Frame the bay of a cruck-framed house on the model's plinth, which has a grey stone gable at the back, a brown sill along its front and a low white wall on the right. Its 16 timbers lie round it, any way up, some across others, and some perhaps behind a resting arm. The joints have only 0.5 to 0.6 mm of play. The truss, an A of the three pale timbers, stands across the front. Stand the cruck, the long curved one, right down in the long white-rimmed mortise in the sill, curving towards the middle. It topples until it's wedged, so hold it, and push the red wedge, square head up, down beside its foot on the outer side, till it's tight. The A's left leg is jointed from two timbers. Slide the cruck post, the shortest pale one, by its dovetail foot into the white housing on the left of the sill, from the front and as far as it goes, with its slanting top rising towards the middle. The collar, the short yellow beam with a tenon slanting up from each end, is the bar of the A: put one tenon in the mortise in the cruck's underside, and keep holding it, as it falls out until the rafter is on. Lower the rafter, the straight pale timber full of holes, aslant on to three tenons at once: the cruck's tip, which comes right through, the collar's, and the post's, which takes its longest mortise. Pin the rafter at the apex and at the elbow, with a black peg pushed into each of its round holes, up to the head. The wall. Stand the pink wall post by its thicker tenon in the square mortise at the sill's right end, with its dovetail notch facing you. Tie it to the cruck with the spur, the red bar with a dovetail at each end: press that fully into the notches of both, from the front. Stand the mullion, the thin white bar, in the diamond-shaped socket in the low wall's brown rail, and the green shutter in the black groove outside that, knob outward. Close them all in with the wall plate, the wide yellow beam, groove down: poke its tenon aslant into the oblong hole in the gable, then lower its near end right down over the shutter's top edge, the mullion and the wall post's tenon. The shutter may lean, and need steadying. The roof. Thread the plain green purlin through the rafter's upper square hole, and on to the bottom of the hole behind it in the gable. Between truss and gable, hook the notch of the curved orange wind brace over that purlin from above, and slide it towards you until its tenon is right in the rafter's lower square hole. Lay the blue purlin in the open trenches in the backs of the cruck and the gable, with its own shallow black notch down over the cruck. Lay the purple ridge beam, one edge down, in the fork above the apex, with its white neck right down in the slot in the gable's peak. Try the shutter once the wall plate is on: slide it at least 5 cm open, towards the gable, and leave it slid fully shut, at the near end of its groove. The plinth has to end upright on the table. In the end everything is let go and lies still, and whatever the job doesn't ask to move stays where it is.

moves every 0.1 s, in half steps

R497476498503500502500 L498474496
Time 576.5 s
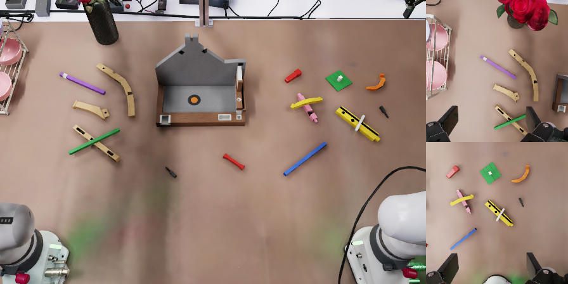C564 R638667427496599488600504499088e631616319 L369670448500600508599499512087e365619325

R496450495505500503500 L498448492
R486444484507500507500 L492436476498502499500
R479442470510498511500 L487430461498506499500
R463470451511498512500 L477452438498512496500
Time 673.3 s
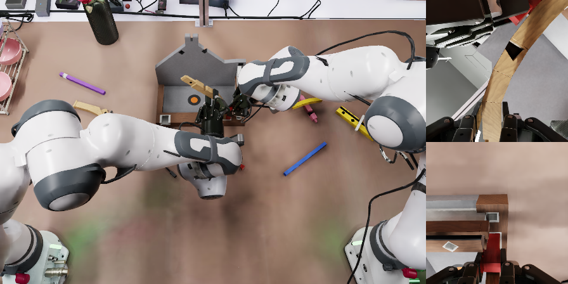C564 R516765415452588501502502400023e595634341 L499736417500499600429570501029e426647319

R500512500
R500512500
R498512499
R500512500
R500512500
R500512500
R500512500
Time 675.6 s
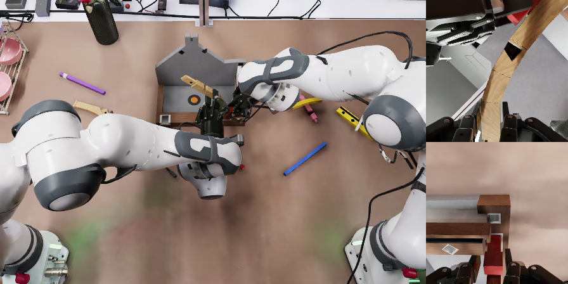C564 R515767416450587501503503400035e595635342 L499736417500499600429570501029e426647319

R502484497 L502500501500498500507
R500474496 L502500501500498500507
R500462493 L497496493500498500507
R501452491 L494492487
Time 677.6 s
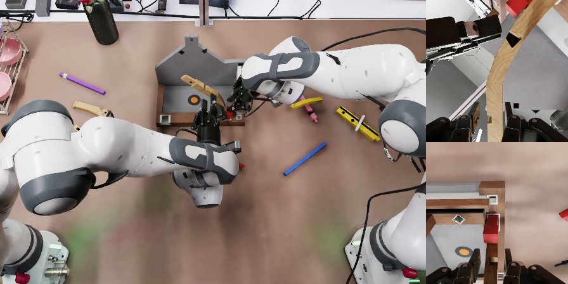C564 R515754415450587501502502400035e599629336 L496733410501498600429570502036e423642316

L485490486
L493494493
hold
hold
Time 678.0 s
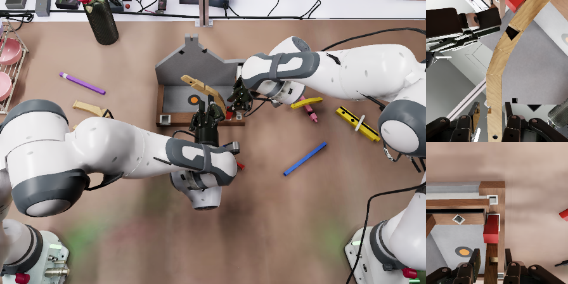C564 R515754415450587501502502400035e599629336 L495731408500499600429570501036e422640315

L502504504
L502506504
L502506504
L502506504
L502506504
L502506504
L502504504
L502506504
R499484502504490500500 L490498486490494501500
R501464503508480498500 L476490471481488500500
R511444502511470497500 L452484460467482500500
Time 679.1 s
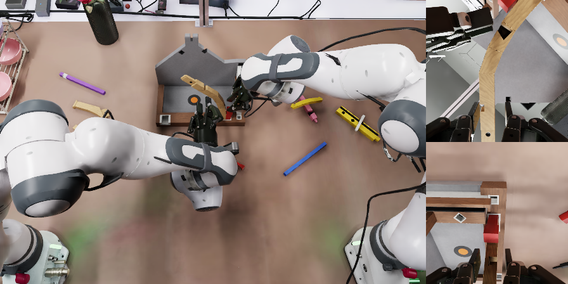C564 R515754415452588500507504400035e599629335 L492733406495503600430571494036e421639314

R521428501514464497500 L436474455460482501500
R523436500512470500500 L445470468464488501500
R536438499512470500500 L430472484467492500507
R550442496513468499500 L414484493467492500507
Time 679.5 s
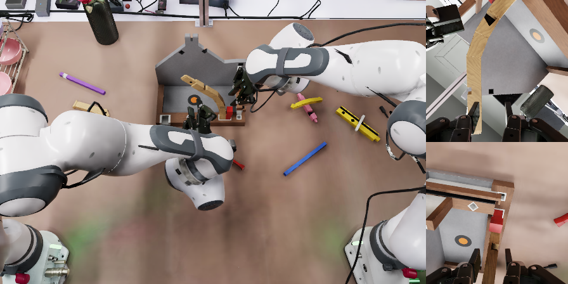C564 R517746416454589498521509403035e602626333 L484731403485519597432570476040e414633313

R563442494515466498500 L401498497464490501506
R552454492512474500500 L423498494472494504500
R562454487510474499525 L426496498475494503500
R573456485511472497525 L422498500476494501500
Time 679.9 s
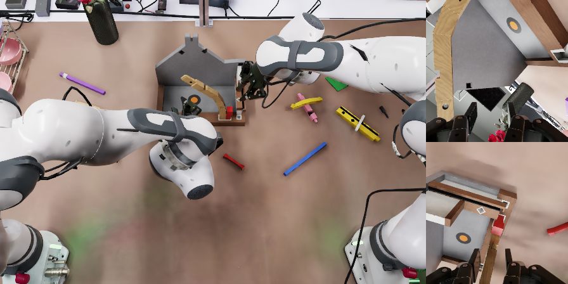C564 R524740417455589496533513407042e607623330 L471732404478531593435566463043e406627313

R585452485513468499525 L412502504473494502500
R572456486512474500511 L427498504477496502500
R576456484512476500500 L422498508477496500500
R581456485510474499500 L420498511477496500500
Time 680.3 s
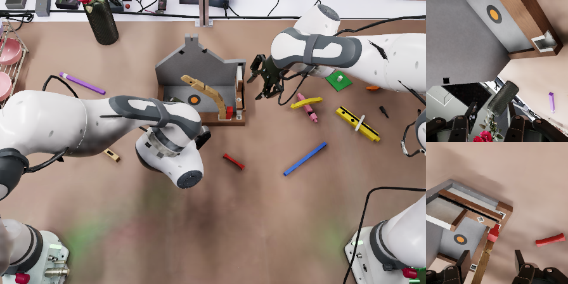C564 R535735417458590495544516412060e612621327 L460734406473540588437562453043e400624314

R586456483511472497500 L411502515474496500500
R573462485510478499500 L424498511478498501500
R575460486511478502500 L423498513479498499500
R578462485511476502500 L422498512479498499500
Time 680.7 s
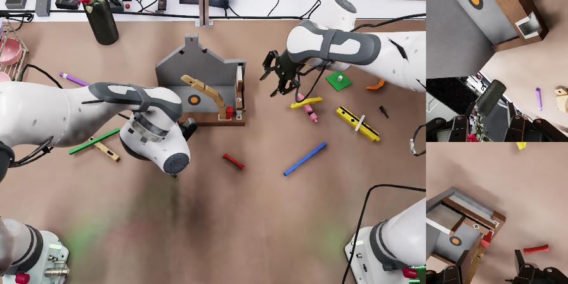C564 R546730417460591495553518417060e617618323 L448737410469548582440557444043e394621314

R586460483512474500500 L414502512477496500500
R572464486509480501500 L430498510481498500500
R573462485509480501500 L429500512481498500500
R576462484512478500500 L426502513479498499500
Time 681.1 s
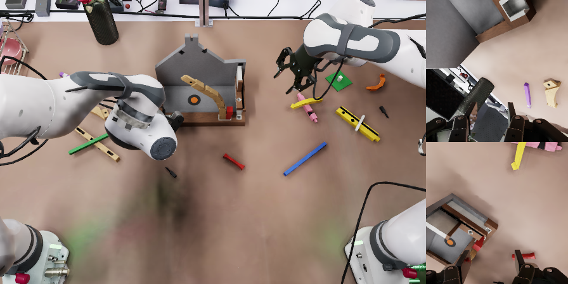C564 R557727418461592494560520423060e621617319 L437739413465554577443553437043e389620314

R584462487512476500500 L417506516478498498500
R569466484511480502500 L430500513481500497500
R571466485511478502500 L428500514481498497500
R575466486511476502500 L426502513481498497500
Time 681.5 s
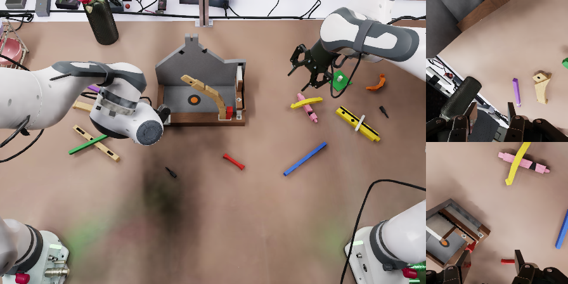C564 R568723418463593494567522429060e625615315 L425742417462560570446547430043e385619315

R582464486512474500500 L420504514478496498500
R568468486509480501500 L436502512481498497500
R570466487511480502500 L432504514481498497500
R572468486511478502500 L431506516479498496500
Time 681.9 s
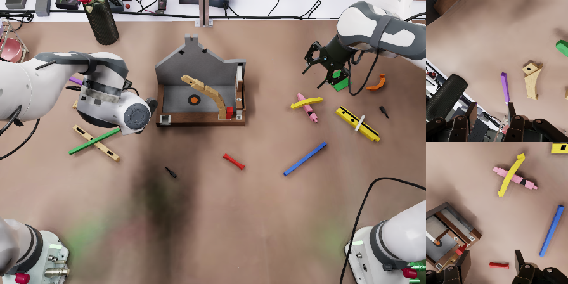C564 R579720418465593494573523435060e628615312 L413744420459566563450541424043e383618317

R581466487512474500500 L423510518476496497500
R567470488511478502500 L438506513481498497500
R567470488511478502500 L437510514479498496500
R570470487512476503500 L437518517478496498500
